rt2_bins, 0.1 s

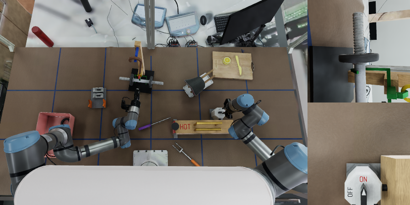R 387 -527 184, 0 1 -100, -100 0 0, 30. L 573 90 103, 94 -13 -32, 31 -4 95, 60. Camera 146 -32 1460, 23 0 -97, -1 -100 0

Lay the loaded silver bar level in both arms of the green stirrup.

0 128 128 128 128 128 128 167 124 129 129 128 128 128 79
